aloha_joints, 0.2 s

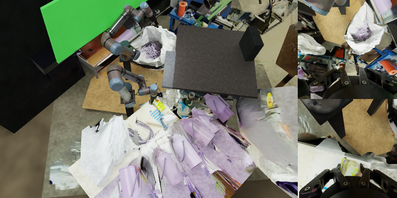R joints -80 -78 -153 -39 90 49, 276 -365 307, 0 0 -100, 61 79 0, 70. L joints -46 -52 -110 -86 71 42, 370 332 724, 48 1 -88, 1 100 2, 40. Camera 122 -1442 2481, 4 45 -89, 100 -8 1
[-0.798, -0.916, -1.912, -1.505, 1.240, 0.738, 0.45, -1.392, -1.359, -2.677, -0.677, 1.578, 0.849, 0.79]

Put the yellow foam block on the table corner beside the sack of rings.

[-0.798, -0.916, -1.912, -1.505, 1.240, 0.738, 0.45, -1.391, -1.343, -2.675, -0.694, 1.578, 0.848, 1.00]
